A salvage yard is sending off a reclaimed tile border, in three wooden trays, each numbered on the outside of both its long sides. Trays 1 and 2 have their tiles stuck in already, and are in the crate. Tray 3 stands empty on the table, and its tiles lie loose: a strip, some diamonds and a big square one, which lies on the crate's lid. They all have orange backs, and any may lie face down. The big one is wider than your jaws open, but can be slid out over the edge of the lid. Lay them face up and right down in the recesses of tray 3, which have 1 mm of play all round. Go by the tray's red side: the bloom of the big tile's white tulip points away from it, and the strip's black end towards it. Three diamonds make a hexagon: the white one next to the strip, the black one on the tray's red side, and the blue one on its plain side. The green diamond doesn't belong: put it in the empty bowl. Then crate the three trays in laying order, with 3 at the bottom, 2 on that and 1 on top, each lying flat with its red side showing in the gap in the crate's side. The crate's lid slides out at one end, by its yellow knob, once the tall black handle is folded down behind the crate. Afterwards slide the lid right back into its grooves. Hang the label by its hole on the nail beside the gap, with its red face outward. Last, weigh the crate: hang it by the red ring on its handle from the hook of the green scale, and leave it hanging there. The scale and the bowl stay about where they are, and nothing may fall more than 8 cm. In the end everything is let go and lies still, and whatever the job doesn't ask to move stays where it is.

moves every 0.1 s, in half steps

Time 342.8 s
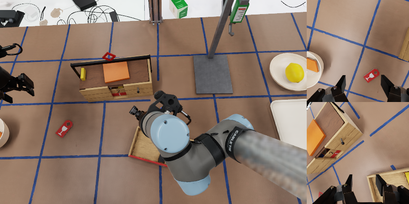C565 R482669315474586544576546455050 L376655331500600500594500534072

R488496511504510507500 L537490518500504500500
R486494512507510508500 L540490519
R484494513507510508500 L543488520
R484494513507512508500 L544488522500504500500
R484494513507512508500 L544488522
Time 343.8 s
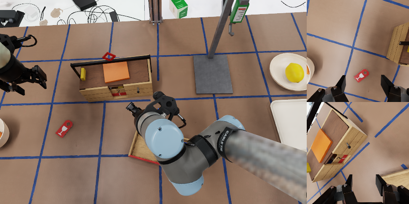C565 R478668319472581552567555450050 L387652336500600500595500531072

R486494512507510508500 L540490519
R484494513507512508500 L543488520500506500500
R484494513507512508500 L544488522
R484494513507512508500 L544488522
R484494513507512508500 L544488522500504500500
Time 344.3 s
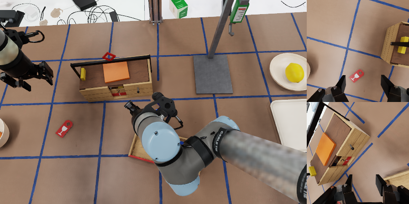C565 R476667321472578556562559448050 L393650339500600500596500529072

R484494513507512508500 L545488521500504500500
R487496509504510507500 L536490517
R487496509504510507500 L536490517
R486496512505510509500 L537490518498504501500
R486494512505510509500 L540490519
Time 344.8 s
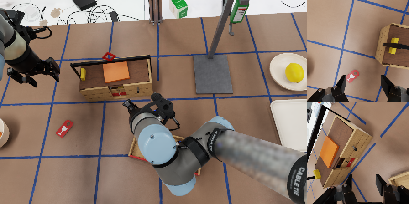C565 R474666322472576559556563446050 L399649342500600500596500527072

R484494513507512508500 L541488521498506501500
R484494513507512508500 L544488522
R484494513507512508500 L544488522
R484494513507512508500 L544488522500504500500
R484494513508512510500 L545488521
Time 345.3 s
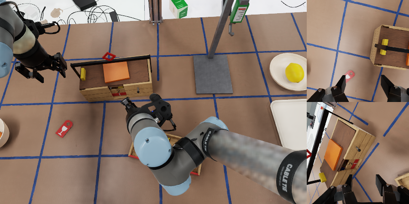C565 R472665324473572563550567445050 L405647345500600500597500525072

R487496509504510507500 L536490517500504500500
R487496509504510507500 L536490517
R485496510504510507500 L536490517500504500500
R486496512505510509500 L540490519
R484494513507510508500 L541488521500506500500
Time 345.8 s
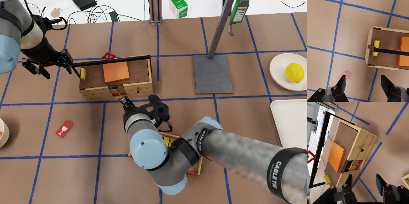C565 R470664326474570567544570444050 L411646348500600500597500524072

R484494513507512508500 L544488522
R484494513507512508500 L544488522
R484494513508512510500 L545488521500504500500
R484494513508512510500 L545488521500504500500
R487496509504510507500 L536490517
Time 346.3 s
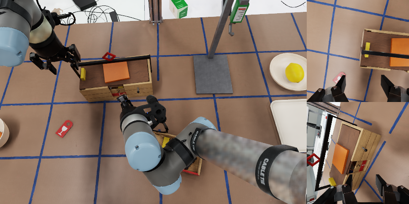C565 R468663328475566571538574444050 L417644351500600500598500521072

R487496509504510507500 L536490517
R487496509504510507500 L536490517500504500500
R486496512505510509500 L539490517
R484494513507512508500 L543488520500506500500
R484494513507512508500 L544488522
